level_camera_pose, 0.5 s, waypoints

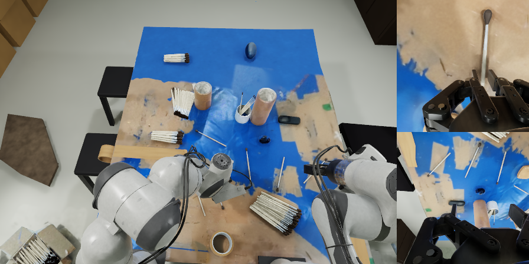R 415 759 284, 3 89 45, -100 2 3, 88. L 84 1123 313, 1 100 -1, -95 0 -31, 24. Camera 1140, 0 87 49, 100 0 0
R604690321503589545400502503088 L521781328501600499405500469024

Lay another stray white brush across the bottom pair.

L535769339500600499402500480024
